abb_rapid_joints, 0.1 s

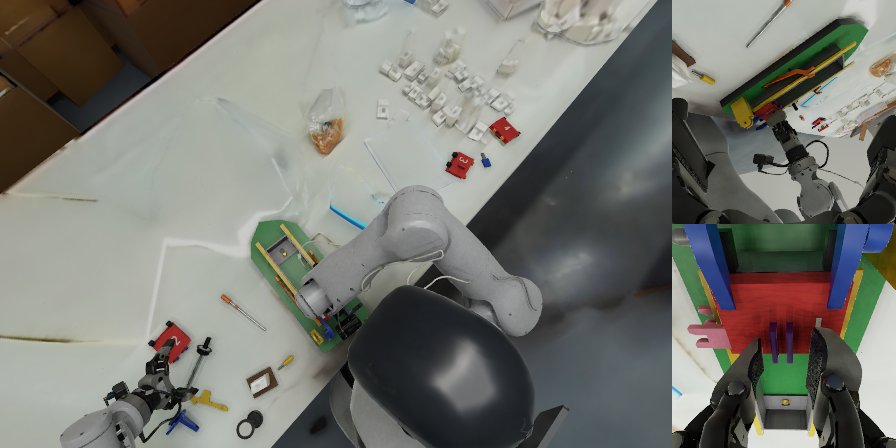R joints 47 -99 -49 -105 -56 -39 -4, 302 3 97, 1 0 -100, 14 99 0, 33. L joints -47 -18 45 -87 -75 50 -54, 441 342 253, 17 -54 -83, 79 -43 44, 119. Camera 209 44 1186, 20 -22 -95, -74 -68 0
T_ROB_R: MoveAbsJ [46.8,-98.8,-49.3,-105.3,-55.7,-39.0,-3.5], vmax, fine, tool0;
T_ROB_R: g_MoveTo 33.2;
T_ROB_L: MoveAbsJ [-47.1,-18.2,45.1,-87.0,-75.5,49.7,-54.1], vmax, fine, tool0;
T_ROB_L: g_MoveTo 119.0;

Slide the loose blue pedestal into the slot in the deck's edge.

T_ROB_R: MoveAbsJ [47.8,-98.1,-49.2,-105.9,-55.9,-39.5,-4.2], vmax, fine, tool0;
T_ROB_R: g_MoveTo 34.6;
T_ROB_L: g_MoveTo 120.0;
